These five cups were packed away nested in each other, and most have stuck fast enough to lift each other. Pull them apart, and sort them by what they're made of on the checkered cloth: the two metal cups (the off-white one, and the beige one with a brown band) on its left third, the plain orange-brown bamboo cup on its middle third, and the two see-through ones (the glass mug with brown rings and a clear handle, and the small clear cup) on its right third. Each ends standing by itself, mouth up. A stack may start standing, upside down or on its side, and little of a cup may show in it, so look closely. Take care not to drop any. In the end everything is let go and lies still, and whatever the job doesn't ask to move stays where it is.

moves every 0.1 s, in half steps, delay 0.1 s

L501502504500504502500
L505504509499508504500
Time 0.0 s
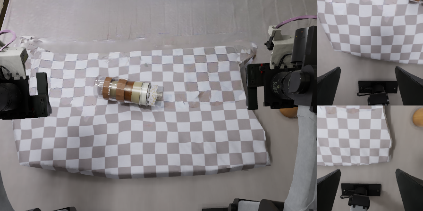C566 R565650322498588548600500505087 L418653317494589546600504505087

L508508515497516506500
L513512522497524510500
L520514531496534514500
L525514538496540516500
L528516541495546518500
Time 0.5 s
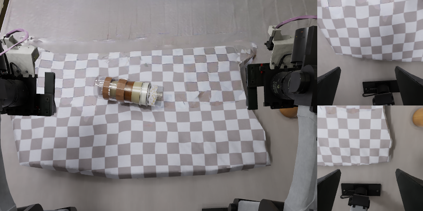C566 R565650322498588548600500505087 L421656320498590542599507490087

L530512545499548520500
L532506545503550521500
L532502545503550523500
L534502545503550523500
L536504546503552521500
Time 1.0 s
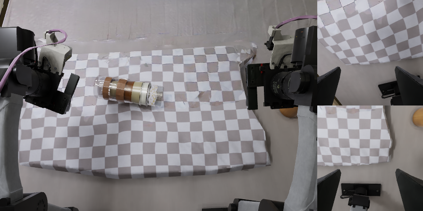C566 R565650322498588548600500505087 L428662327501593538590515459087

L538506544503552521500
L542506545503552521500
L546506545505552519500
L546508545505552519500
L548508543505552519500
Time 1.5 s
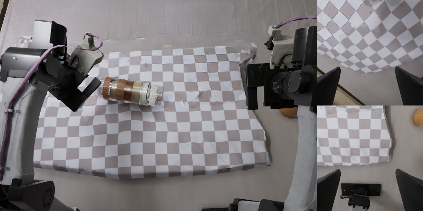C566 R565650322498588548600500505087 L435666334503594534572521434087

L552510542505552519500
L554512542506552517500
L557514541504552517500
L559518539504552517500
L563520540506552517500
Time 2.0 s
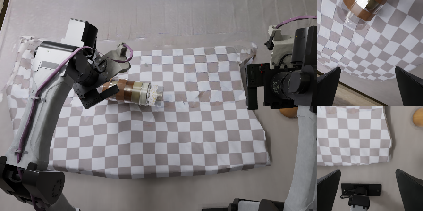C566 R565650322498588548600500505087 L446673340505595530542526413087

L565522536506552517500
L566526534506552517500
L566532532504552517500
L566538530504550517500
L561542525502546514500
